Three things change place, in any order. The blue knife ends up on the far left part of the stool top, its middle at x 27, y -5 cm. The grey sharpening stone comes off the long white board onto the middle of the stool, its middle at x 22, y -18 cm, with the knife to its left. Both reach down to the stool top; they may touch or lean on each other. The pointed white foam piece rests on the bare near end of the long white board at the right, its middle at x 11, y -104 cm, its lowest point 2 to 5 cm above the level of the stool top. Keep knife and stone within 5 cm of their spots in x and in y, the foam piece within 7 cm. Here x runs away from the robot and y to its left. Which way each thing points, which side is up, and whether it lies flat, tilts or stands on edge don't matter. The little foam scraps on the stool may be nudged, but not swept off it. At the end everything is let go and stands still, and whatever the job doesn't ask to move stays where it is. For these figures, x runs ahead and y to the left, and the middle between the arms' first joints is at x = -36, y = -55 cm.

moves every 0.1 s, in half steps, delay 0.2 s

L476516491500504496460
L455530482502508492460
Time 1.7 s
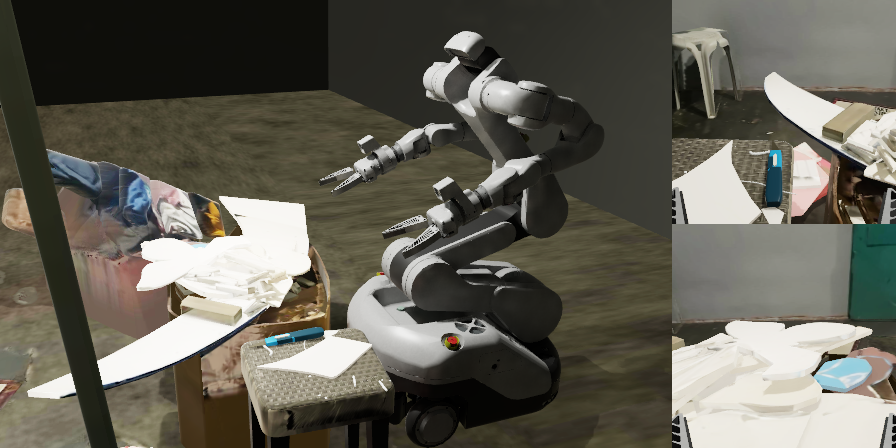C520 R489655767412537470468502595119e647603801 L532656648412538471468499595119e679604713

L439532478500510492460e466612407
L435528477500510492483e460606394
L435530479500510490492
L433528477500508492500
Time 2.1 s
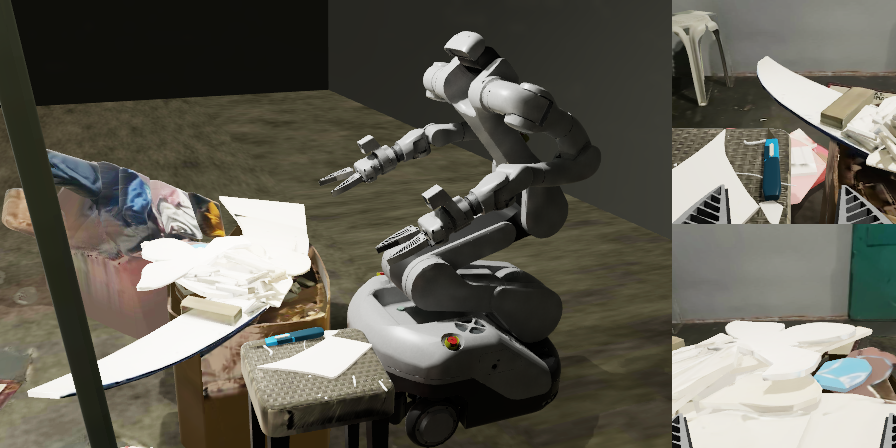C520 R489655767412537470468502595119e647603801 L523664644414545477474499596057e672620702

L433528475500506494500
L437530474500504494500
L437532474500500492500
L437532476500498492500
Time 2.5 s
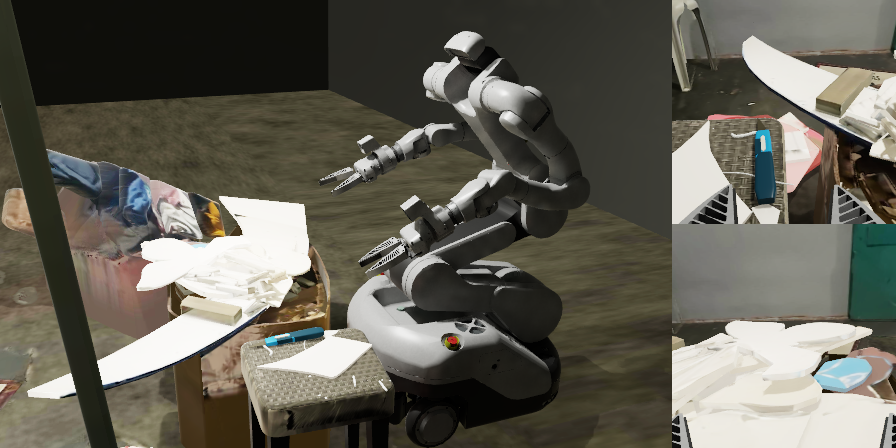C520 R489655767412537470468502595119e647603801 L512672640416550481478499597058e659635687

L437530476500498494500
L437532474500496494500
L437532474500496494500
L437532474500496494500
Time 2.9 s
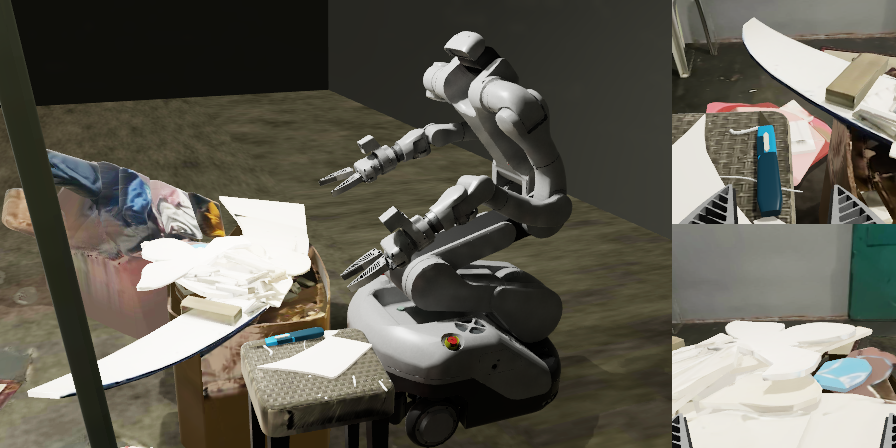C520 R489655767412537470468502595119e647603801 L502678636419555480476500597058e646644679

L439532474500496494500
L439532476502496494500
L443530478502498494500
L451524480500498494500
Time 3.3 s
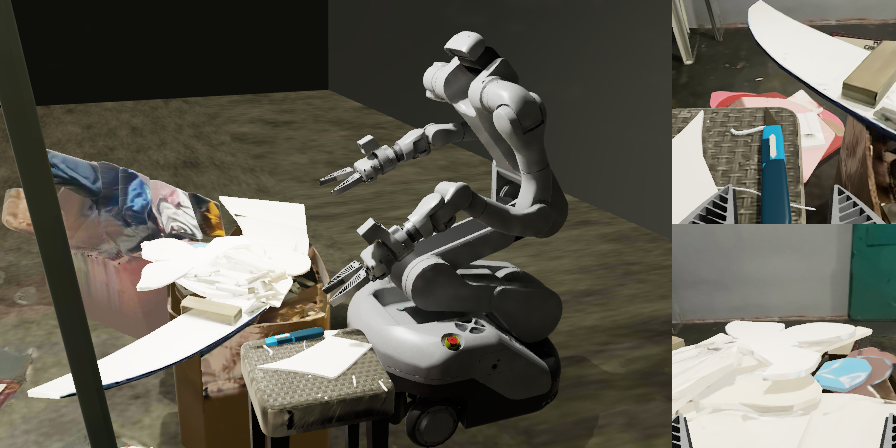C520 R489655767412537470468502595119e647603801 L490686631422559479474500596058e632649674

L461518482
L476508489
L480508491500498498500
L480510491
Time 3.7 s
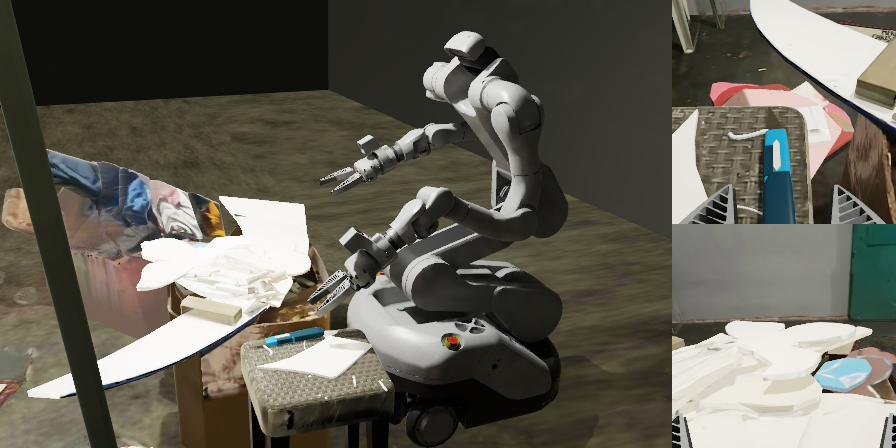C520 R489655767412537470468502595119e647603801 L482691628424562478473500596058e621650670

L480510493500498498500
L482506493
L484504495500500498500
L488504496
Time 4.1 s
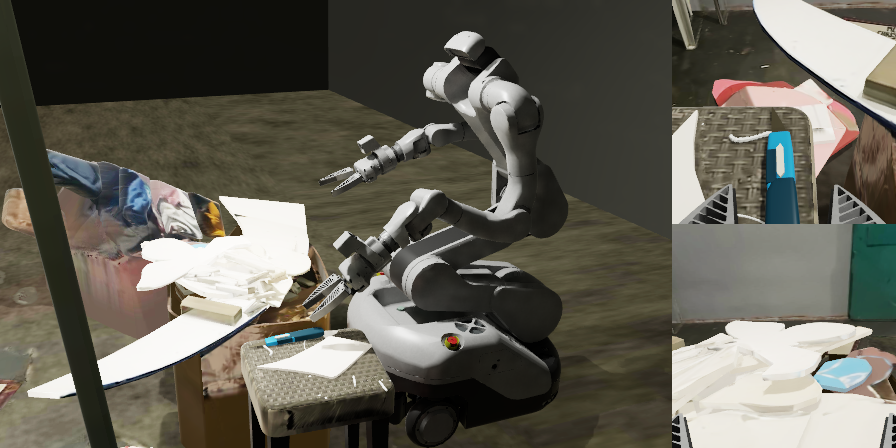C520 R489655767412537470468502595119e647603801 L479693627425563478471500596058e618650669

L490504496
L490506498
L488504498500498498500e482502507
L490502498e482502507
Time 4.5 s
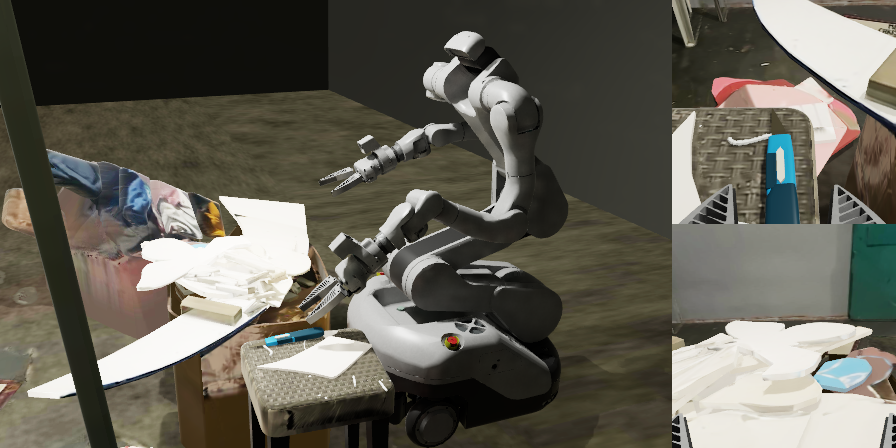C520 R489655767412537470468502595119e647603801 L477694626426564478471500596058e615650668

L492500504
hold
hold
hold
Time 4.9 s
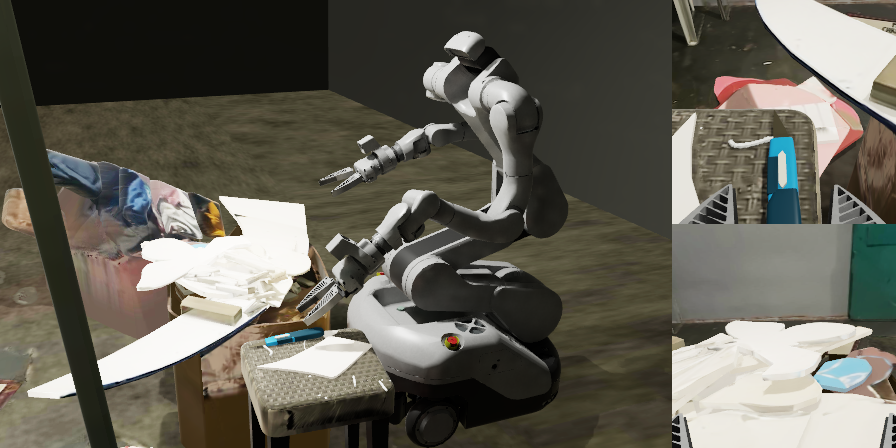C520 R489655767412537470468502595119e647603801 L476694625427564477471500596058e612651669

L488520498
L476538491
L472544489500498500500
L474540489
L480536491
L486532493
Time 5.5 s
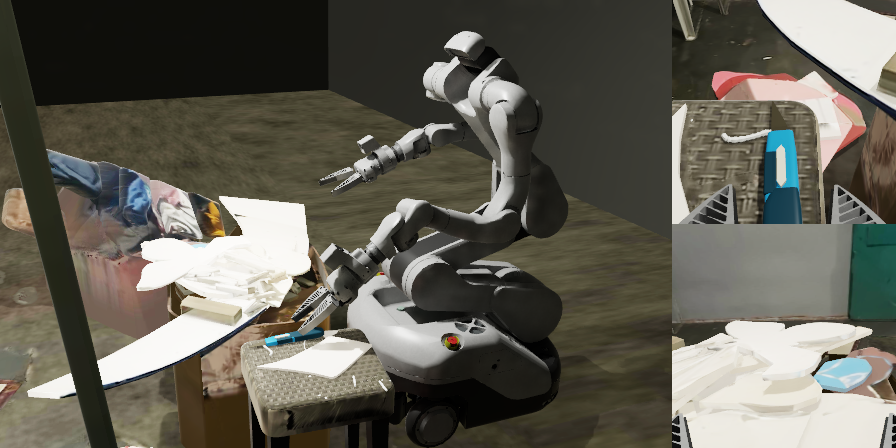C520 R489655767412537470468502595119e647603801 L471703624427565477470501595058e610651669

L492518496500498502460
L496504496500498502460
L498498496500498502462
L500498498500500500474
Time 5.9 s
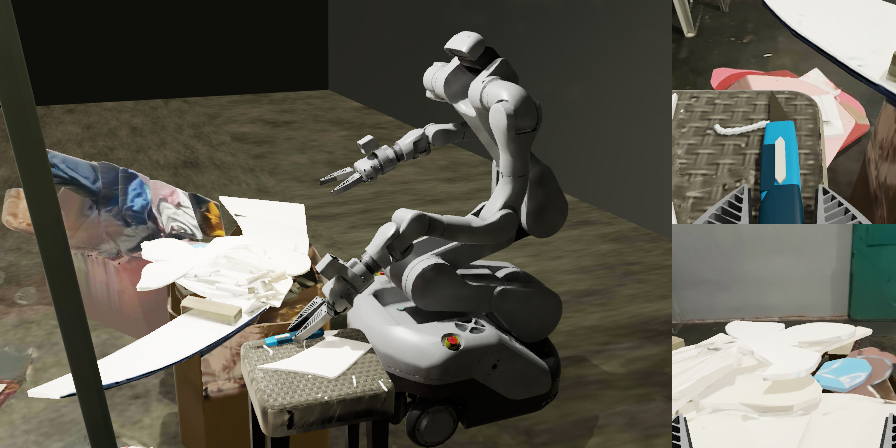C520 R489655767412537470468502595119e647603801 L469707624427564477470501595033e609651669

L500500498500500500474
L500500498500500500474
L500456498
L500414498
L496432500
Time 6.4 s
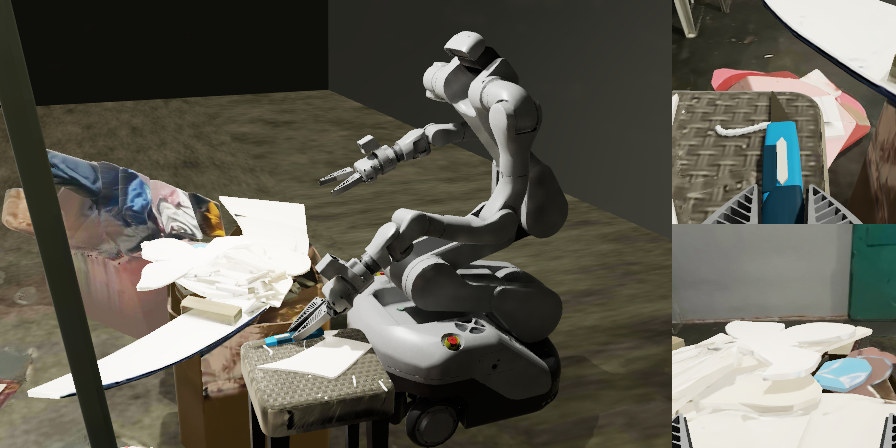C520 R489655767412537470468502595119e647603801 L470706623427564476470500595027e609651669

L496474500
hold
hold
hold
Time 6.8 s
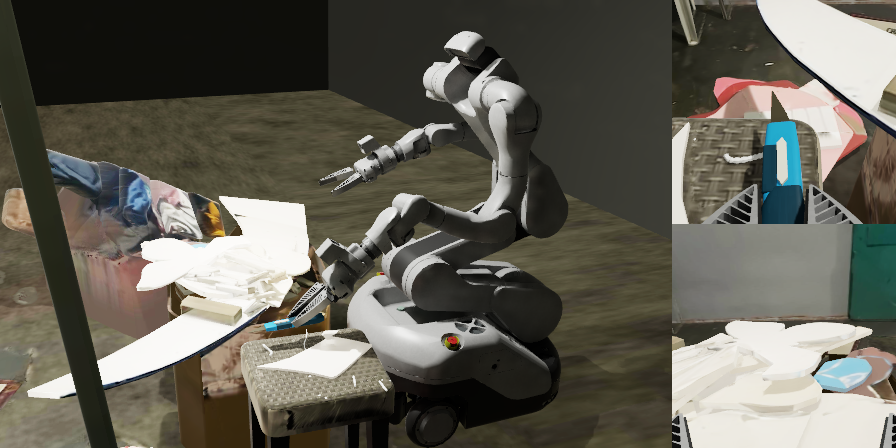C520 R489655767412537470468502595119e647603801 L469697623427564476469500595027e607650668

hold
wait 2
L507500474500504500490
L512500448500508500490
L515498427500510500490
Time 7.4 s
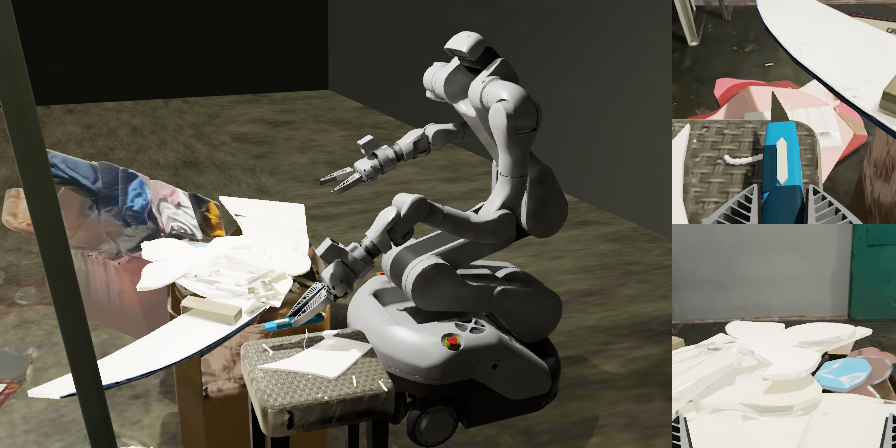C520 R489655767412537470468502595119e647603801 L470697623427564477470500595027e607650667

L513496430500510500490
L513496428498510500490
L513496430498510502490
L515496429498510502490
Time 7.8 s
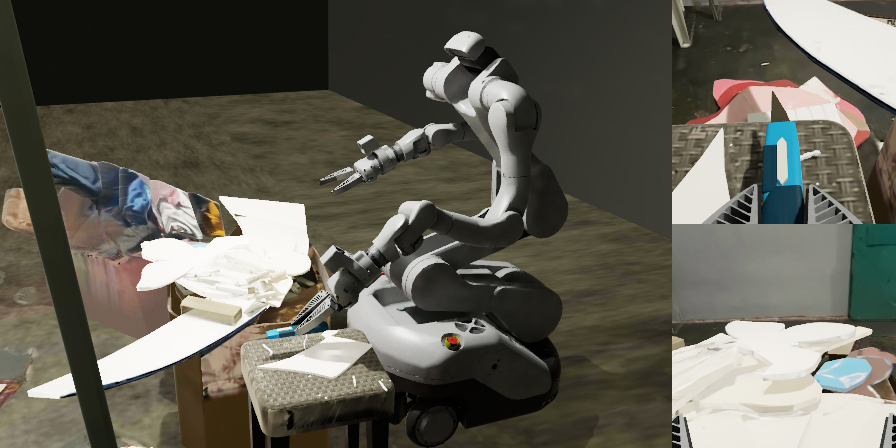C520 R489655767412537470468502595119e647603801 L473696610425565483478500598027e610646654

L515498431500510500490
L515498431500512500490
L513496428498510500490
L515496427498510500490
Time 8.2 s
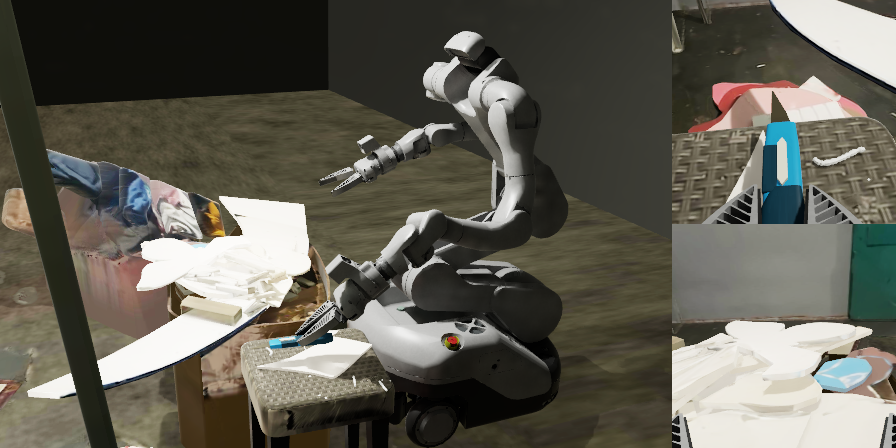C520 R489655767412537470468502595119e647603801 L475696598424564488485500599027e613642645

L513494428500510500490
L515494425500510502490
L513492426498510502490
L513500430498510500490
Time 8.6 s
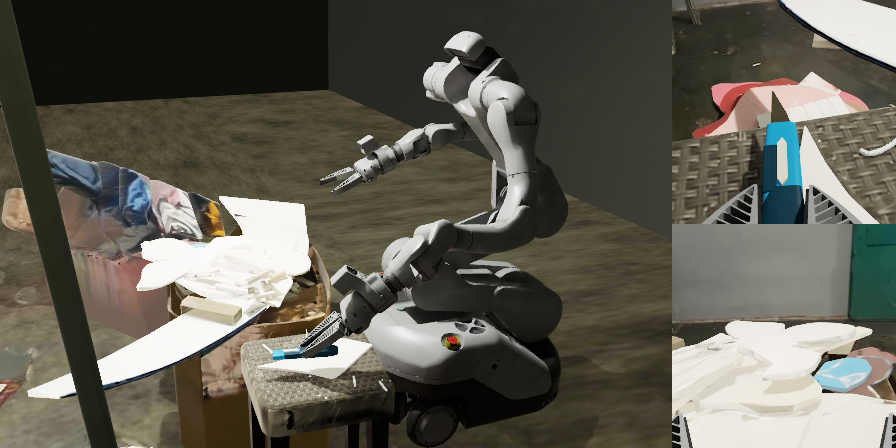C520 R489655767412537470468502595119e647603801 L478697585424565494493500600027e613635635

L510504438500508500490
L506502460
L501510474500502502490
L499522484
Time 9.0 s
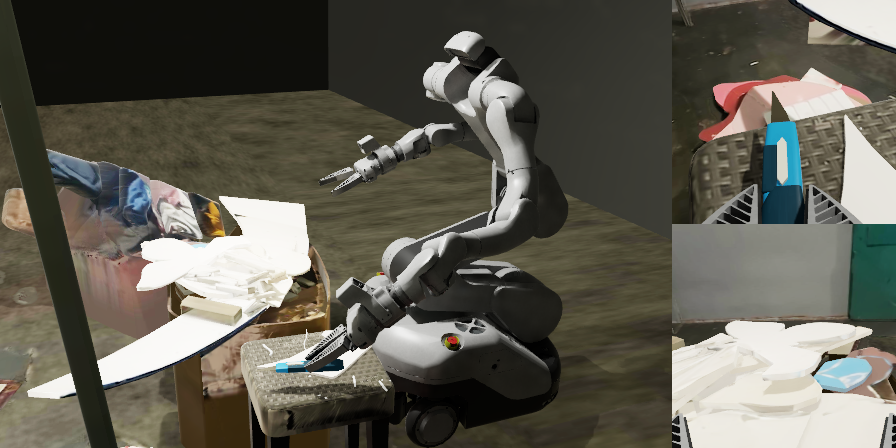C520 R489655767412537470468502595119e647603801 L481698573424565499499500600027e610628627

L501526484500504502490
L500514490
L500510494
L500514498
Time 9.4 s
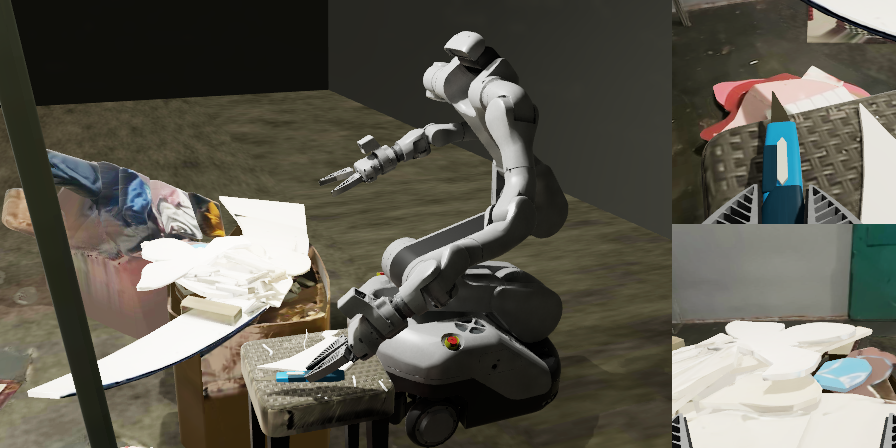C520 R489655767412537470468502595119e647603801 L481702570423564500501500600027e608626625

L500516500
L498514500
L498512498
L498510498
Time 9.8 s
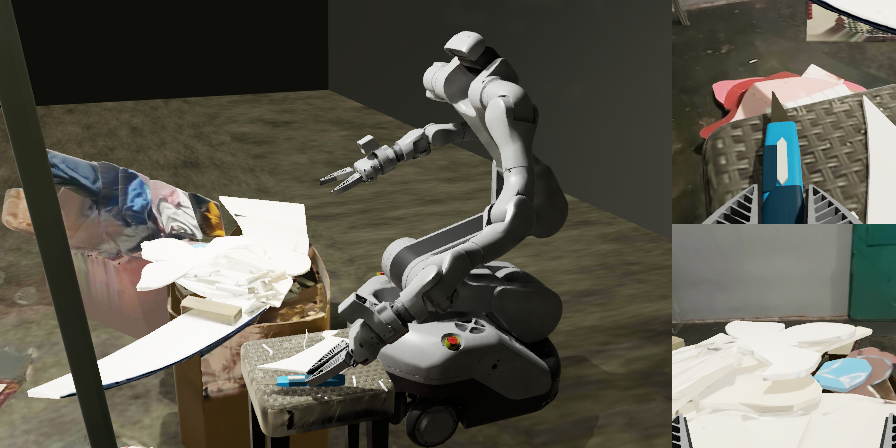C520 R489655767412537470468502595119e647603801 L481704570423564501501500600027e607626625

L498510500
L498510500
L500508500500500500517
L500502500500500500517
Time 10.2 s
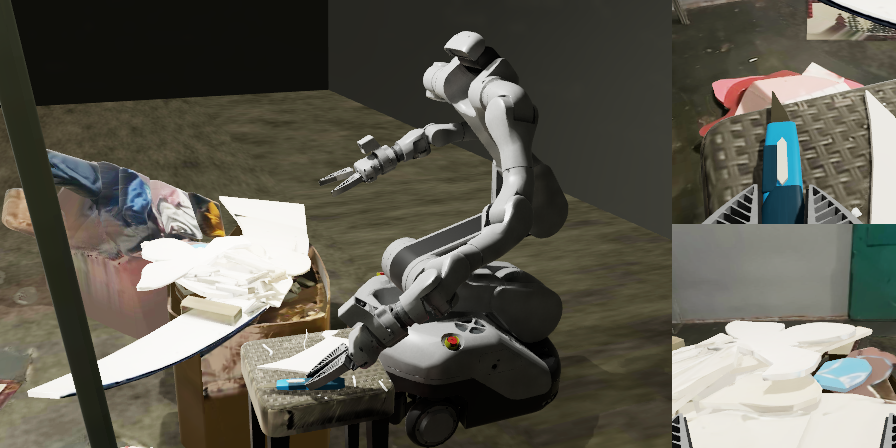C520 R489655767412537470468502595119e647603801 L481706569423564501501500600027e606626625

L498500500500500500516
hold
hold
hold
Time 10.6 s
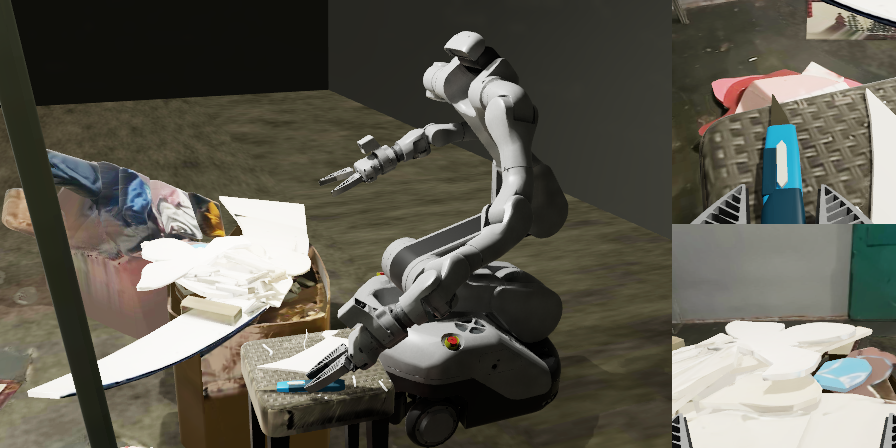C520 R489655767412537470468502595119e647603801 L481706569423564501501500600042e606626625

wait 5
L498474502
L496450506500498500500
L483456519500492496514
L471476537500488494514
L460494550502488492508
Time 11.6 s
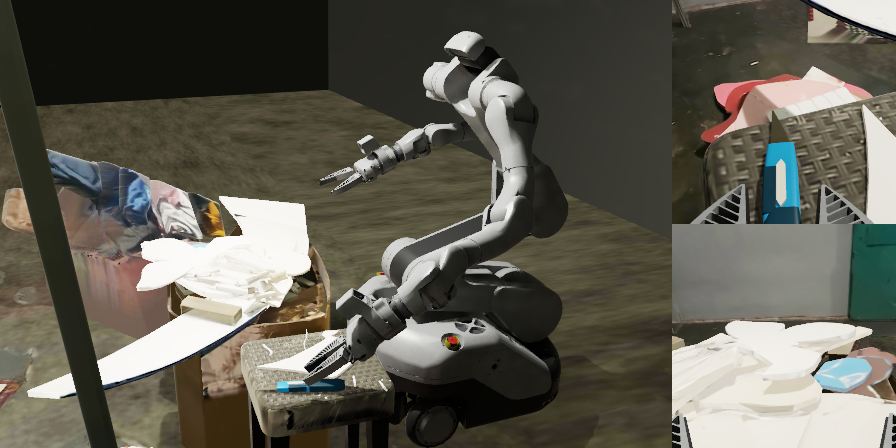C520 R489655767412537470468502595119e647603801 L479700570424565498499501600048e606627626

L458504554502488492500
L454502552502486492500
L452498552502488494500
L469496533502492498500
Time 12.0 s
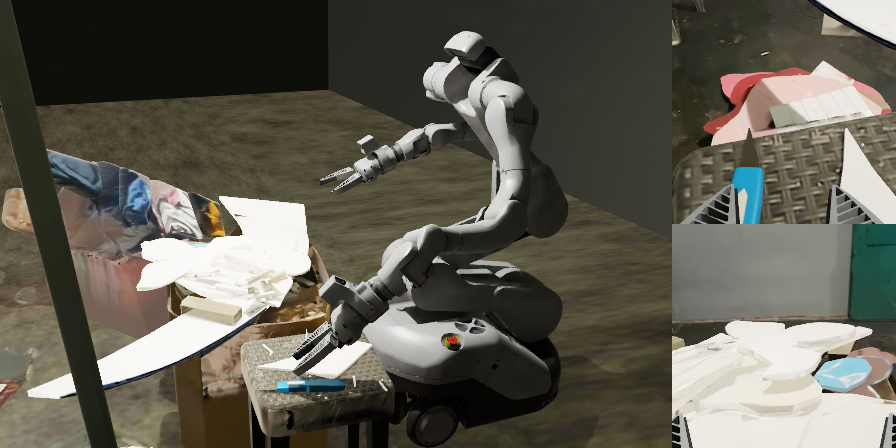C520 R489655767412537470468502595119e647603801 L472700580429570492489501599055e602631630

L473496527502494498500
L475500527502492494500
L471498533502492496500
L479496521
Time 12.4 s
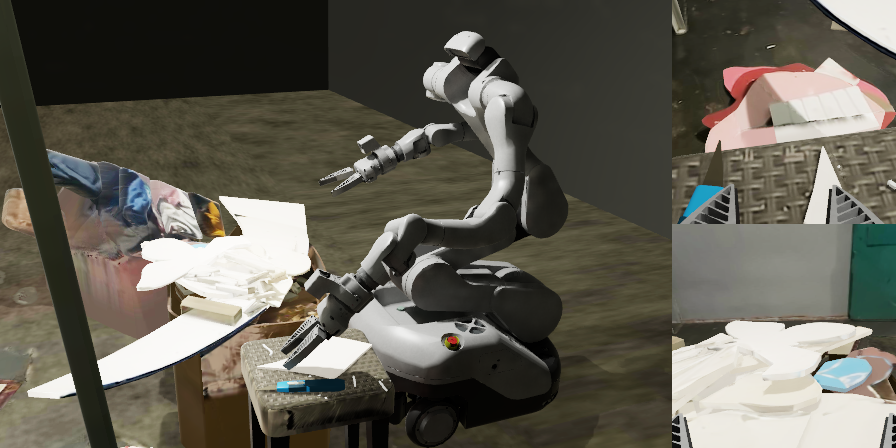C520 R489655767412537470468502595119e647603801 L467700585431572489485501599056e597633633

L483502517500496498500
L488506512
L487506516502498498500
L492508510
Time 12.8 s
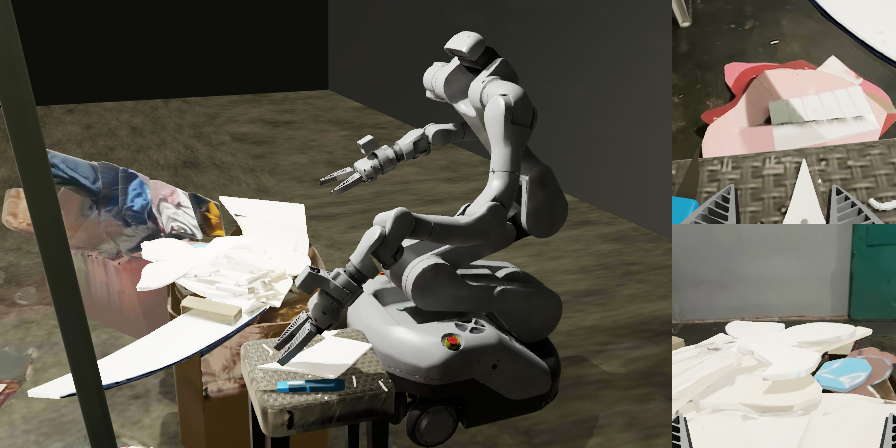C520 R489655767412537470468502595119e647603801 L463701589433573486481501598056e593634636

L492506510502496498500
L494504508
L494504510
L494506508
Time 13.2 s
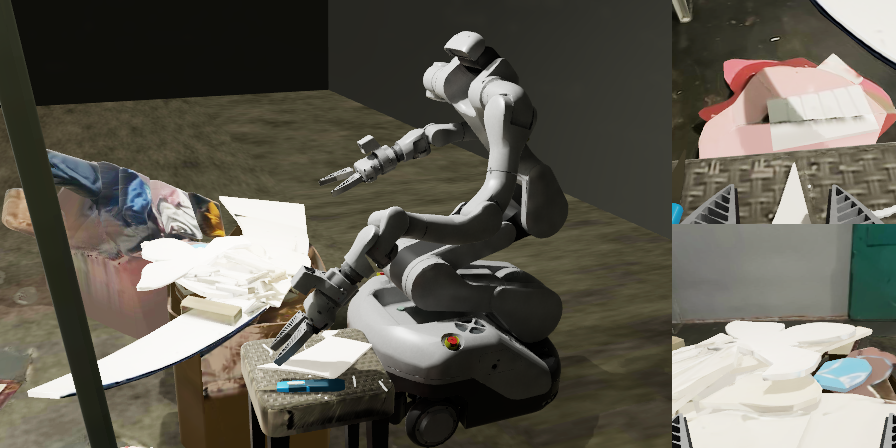C520 R489655767412537470468502595119e647603801 L461702591434574486479500598056e590634637

L496506506500498498500
L496502504
hold
hold
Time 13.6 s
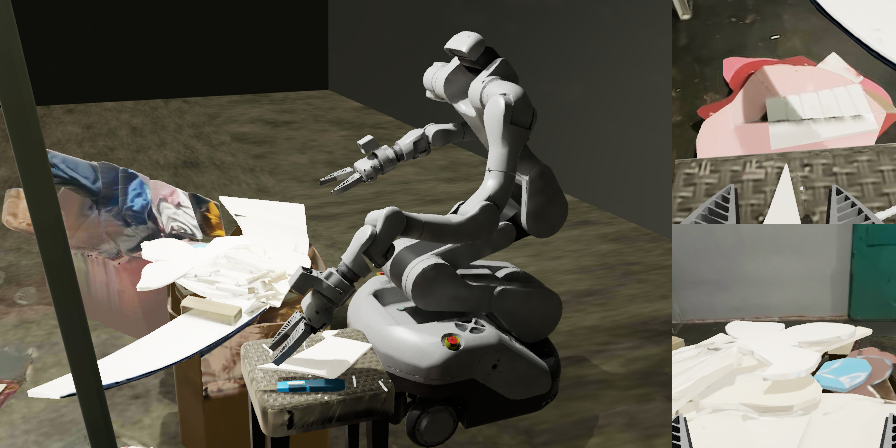C520 R489655767412537470468502595119e647603801 L460703592434574485478500598056e589635638

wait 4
L498502500
L496506500
L494508500
L492506500
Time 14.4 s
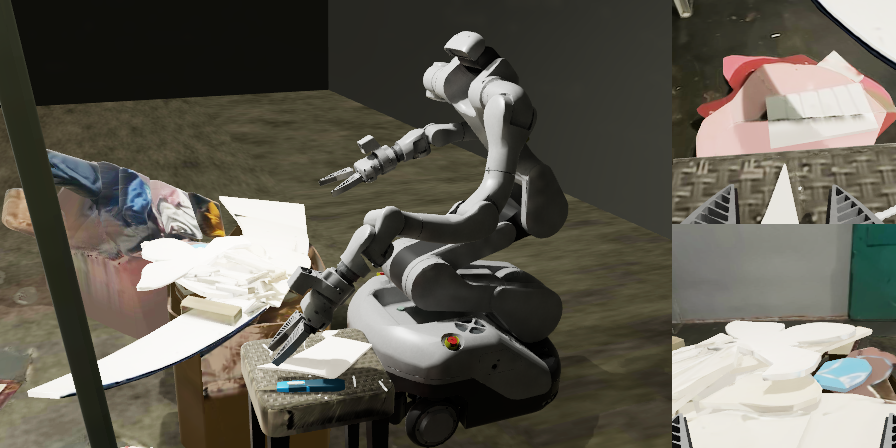C520 R489655767412537470468502595119e647603801 L460704592435574485478500598056e588635639

L492506500
L492506498
L492506498
L494504500
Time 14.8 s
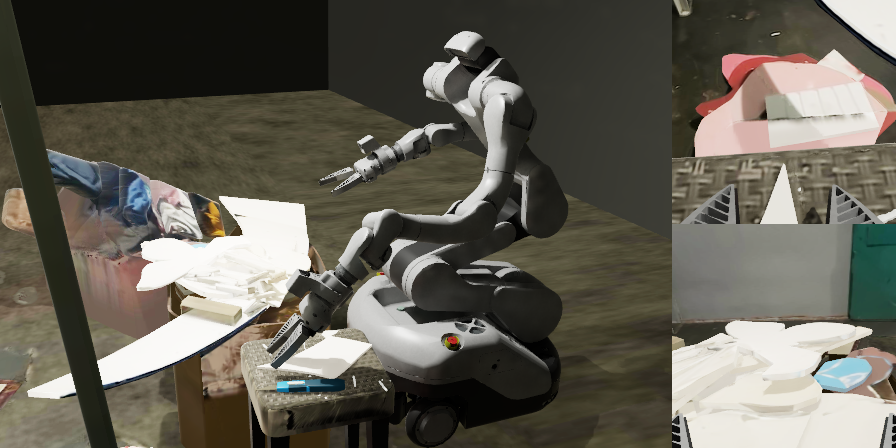C520 R489655767412537470468502595119e647603801 L459705592435574485478500598056e587634639

L494504500500502502500
L494508500
L496508500
L496506502
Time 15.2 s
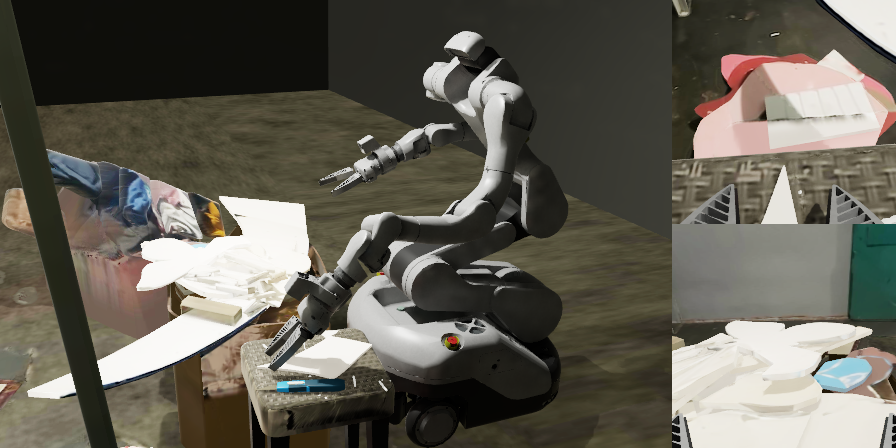C520 R489655767412537470468502595119e647603801 L458706592435574485478500598056e587634639

L496508502
L498504502
L498504502
L498508502
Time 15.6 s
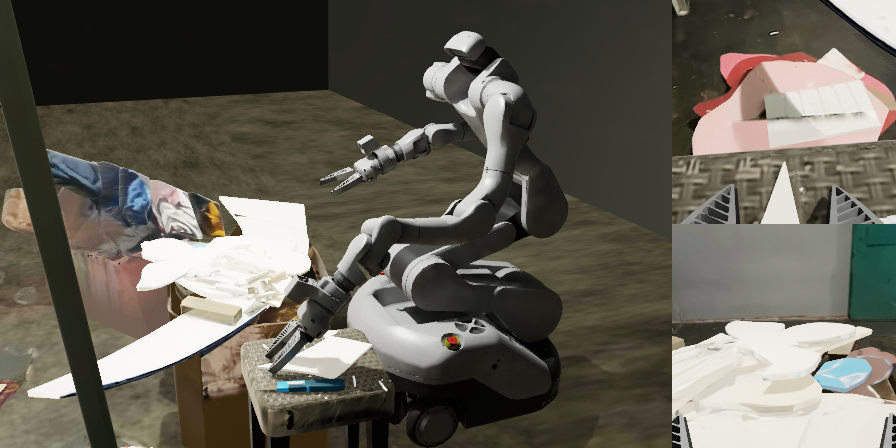C520 R489655767412537470468502595119e647603801 L458708592435574485479500598056e586634639

L498508502
L500500500
L500500500
L502500500
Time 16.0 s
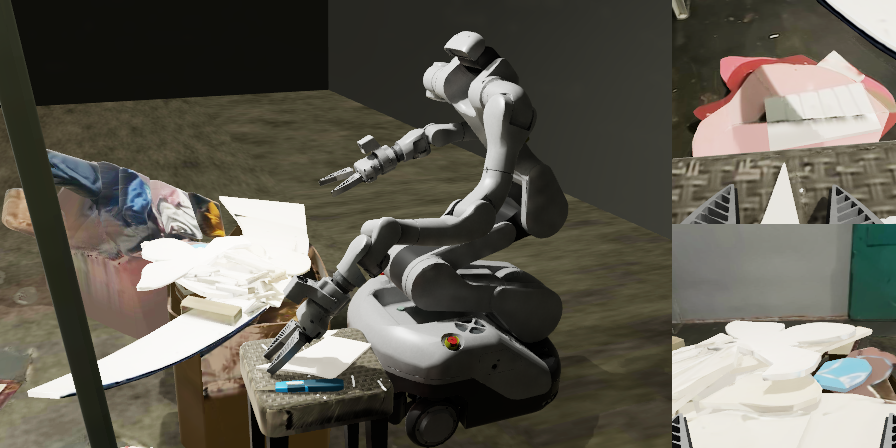C520 R489655767412537470468502595119e647603801 L457708592434574485479501598056e586634639

hold
L500498502
L500496502
L516496509
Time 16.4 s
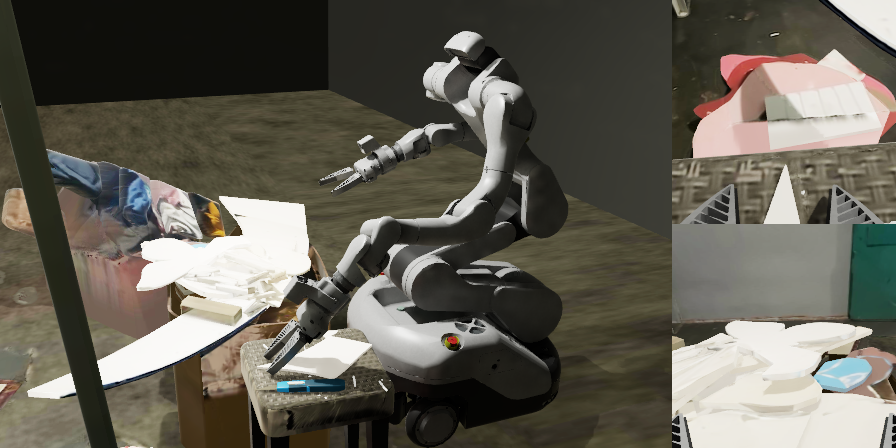C520 R489655767412537470468502595119e647603801 L457708591434574485479500598056e586634639

L532496513
L545504516
L547506516
L543506516
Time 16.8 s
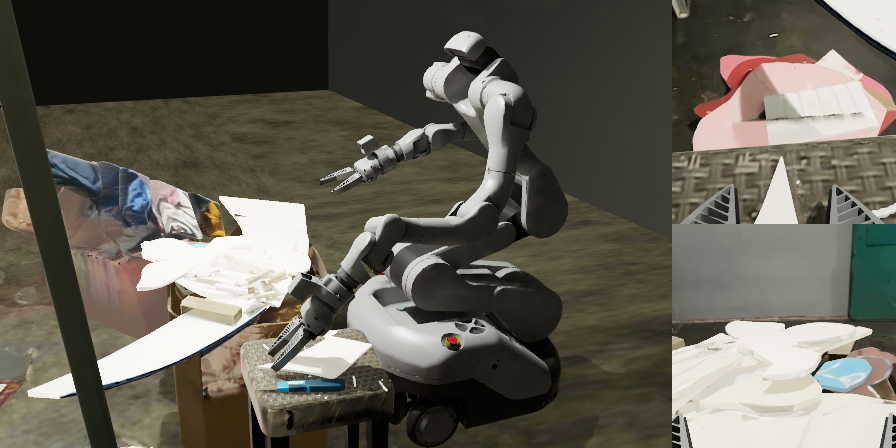C520 R489655767412537470468502595119e647603801 L461707593434574485479501598056e590636640

L538506513
L532506511
L522506507
L518506507
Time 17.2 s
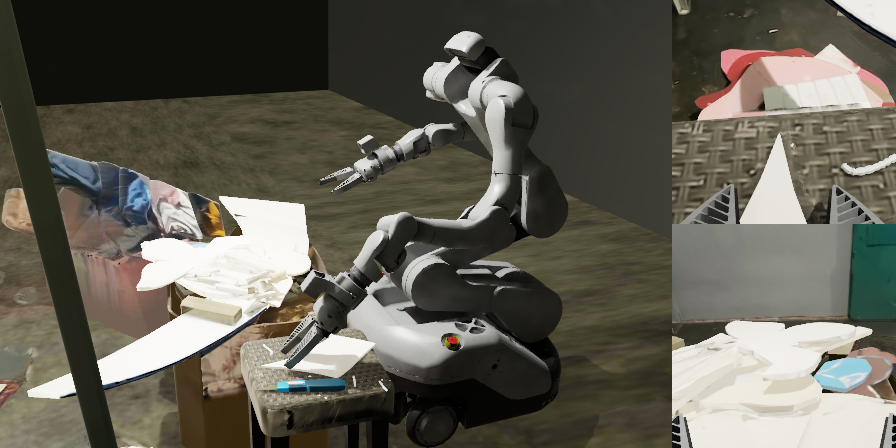C520 R489655767412537470468502595119e647603801 L467707595434574485479501598056e596639642

L518506507
L518506507
L518506507
L518506507
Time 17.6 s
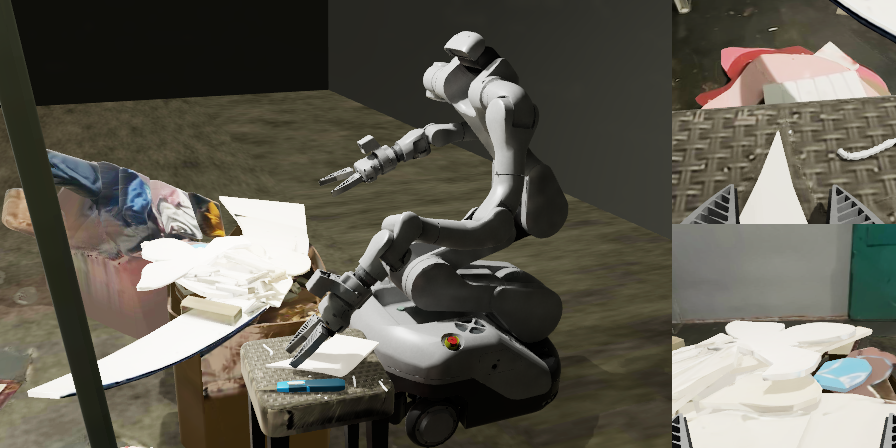C520 R489655767412537470468502595119e647603801 L470707596434574485479501598056e599640642

L516506507
L516506507
L512506504
L508506504
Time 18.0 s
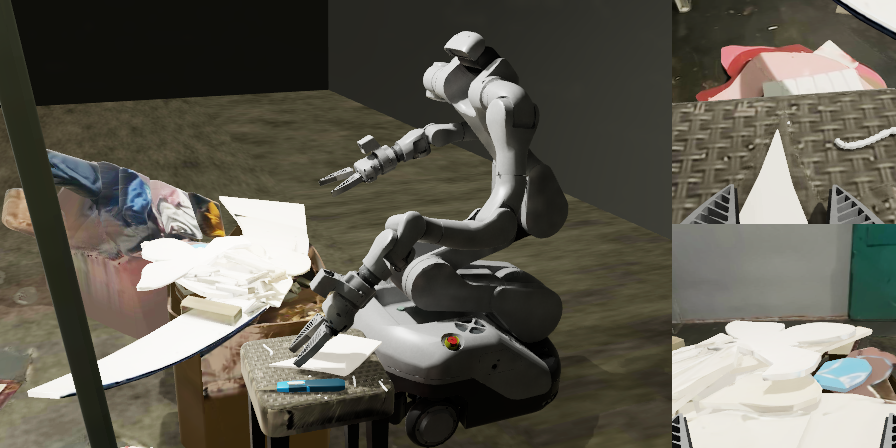C520 R489655767412537470468502595119e647603801 L472707597434573485479501598056e601641643

L506506502
L506506502
L506506502
L506506502
L506504502
L506504502
L504504502
L504506502
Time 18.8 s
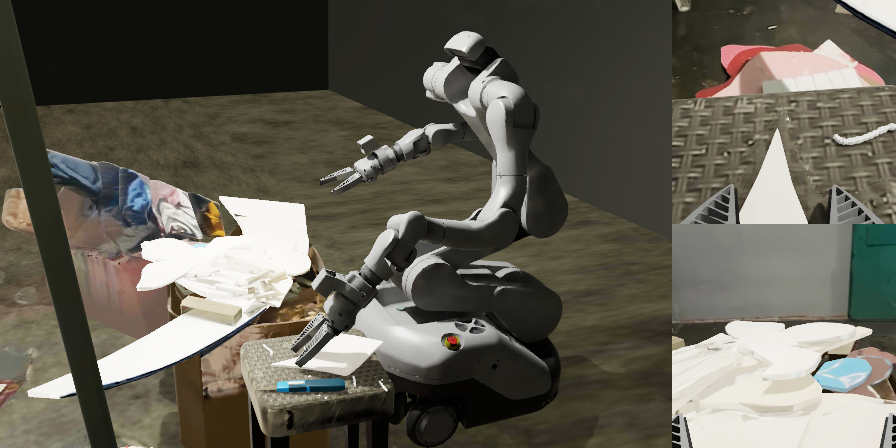C520 R489655767412537470468502595119e647603801 L473707597434573485479501598056e603641643

L504504502
R501490528500504500500 L512478504494506502500
R502480554500506498500 L522452509488512506500
R505476566500508498500 L534444511478518509500
R507478566502508498500e511466514 L544454514474520511500
R507478566502508498500e509464524 L553476516470520509485
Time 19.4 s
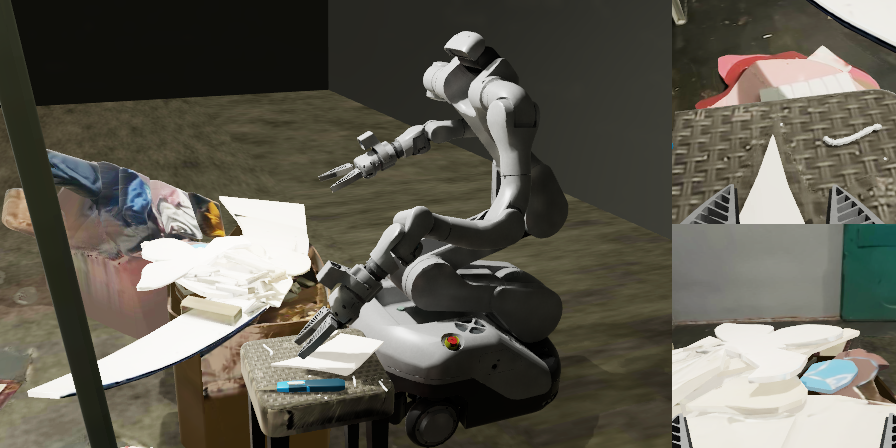C520 R489652775411537473472501596119e648600801 L476699599430570485486507599056e611641643

R506478562502508498500 L557494520468520509485
R506478564500508498500 L559504522466520509493
R505476566500508498500e507466522 L561506522466520509500
R507478568500508498500e505458534 L561504524466520509500
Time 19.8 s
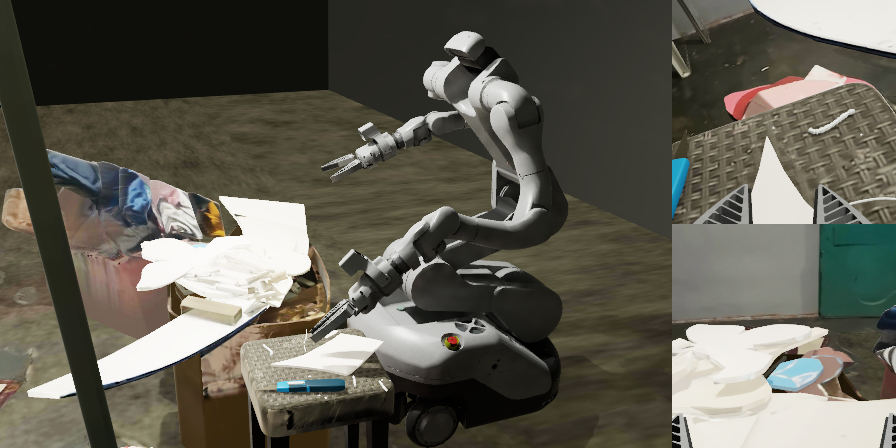C520 R489648787410538478477501597119e649595803 L484696602424562481497525597039e627641646

R508478562502506498500 L561504524466518509500
R507480566502508498500 L559504526466516507500
R505480566500508498500e503458528 L559504526464516507500
R505478566500508498500e501450538 L557502528464516507500
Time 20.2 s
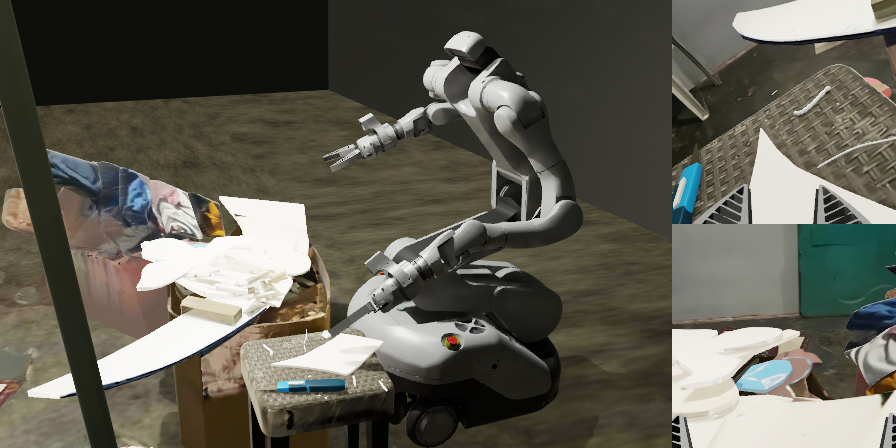C520 R490642802410539484483500598119e650588808 L497696606417550476506551586039e647636651

R507482566502506498500 L559506530466516507500
R507482566502508498500 L557506532466514507500
R507480568500508498500e499456522 L557508532464512505500
R504488540e497458526 L555506532464510505500
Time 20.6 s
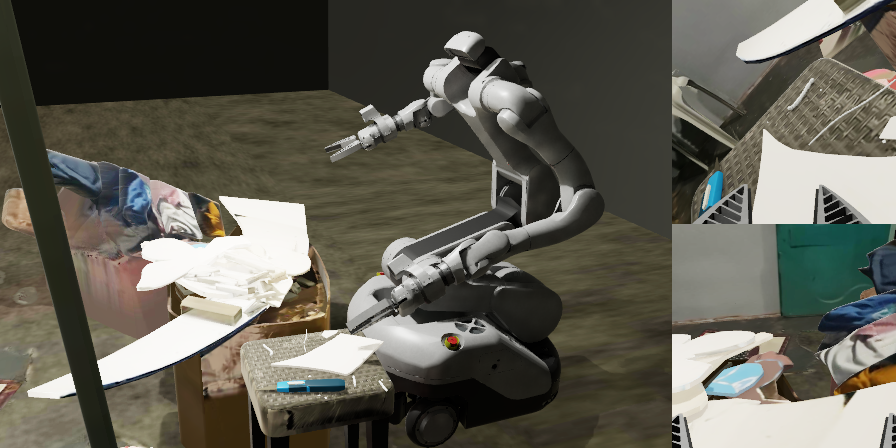C520 R491638814409540488487500599119e651582812 L506695610412540473510569571039e658630654

R503500514 L555504530464510505500
L555504530464510505500
L555506530464508505500
Re497478514 L553510528464508505500
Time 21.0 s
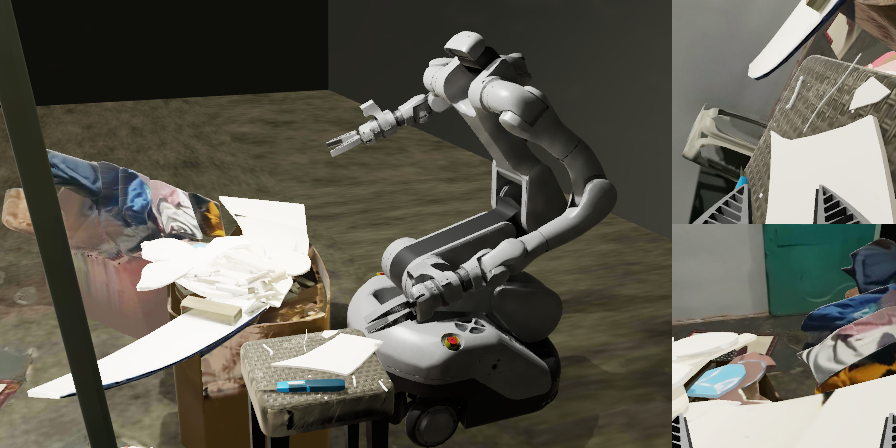C520 R491636821409540491490500599119e650577815 L516694614409529469511586549039e665625657

Re495474516 L551514526464506505500
R502504498 L541530522466504505500
L531540515472502503500
L520534507478502503500
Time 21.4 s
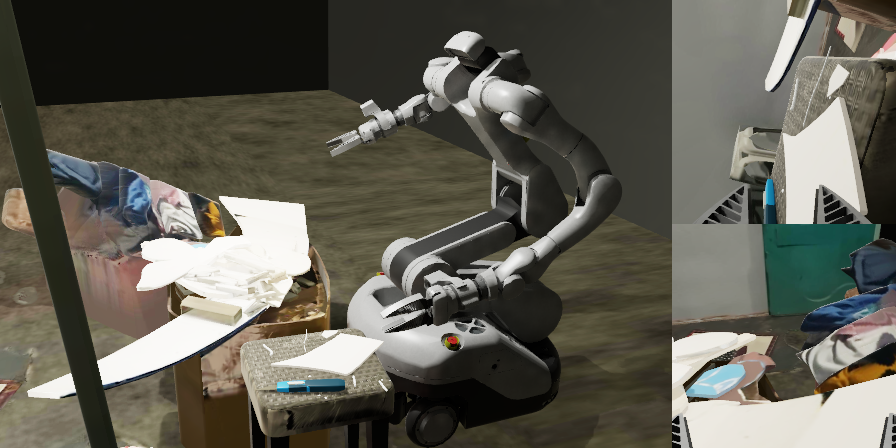C520 R491636821409540491490500599119e650574817 L528697620407516467509597521039e667624659

L510526502484502505500
Re495480514 L504522502490502504500
Re495478514 L498518502492500504500
L498512504492500504500
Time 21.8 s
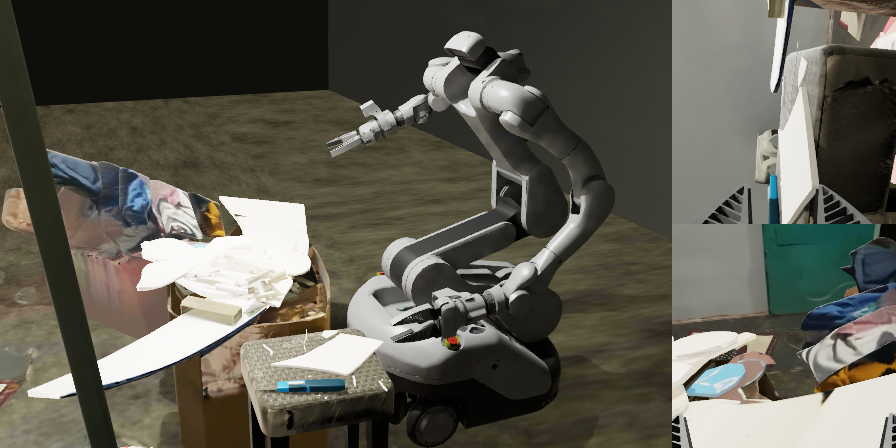C520 R491636821409540491490500599119e650574817 L531703621406510467507599510039e664627660

L498510504494502504500
L498508502496502502500
L498508504496502502500
L496506506496502502500
